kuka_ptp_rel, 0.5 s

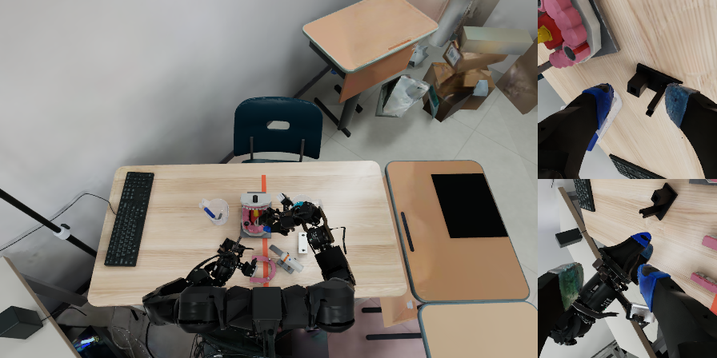R joints 28 17 -24 84 80 -28 -78, 299 15 220, 4 80 -60, -9 -60 -80, 42. L joints -12 -44 61 107 31 -36 42, 249 111 89, 53 -11 -84, -74 43 -52, 42. Camera -113 7 1295, 49 -2 -87, -2 -100 1

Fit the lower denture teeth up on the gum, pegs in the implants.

R: PTP_REL {A1 -4.85, A2 -5.74, A3 4.65, A4 2.70, A5 -2.51, A6 -3.48, A7 -1.78}
R: GRIP(42.6)
L: PTP_REL {A1 -0.26, A2 12.50, A3 -0.15, A4 -3.25, A5 -25.35, A6 -3.89, A7 23.81}
L: GRIP(43.2)
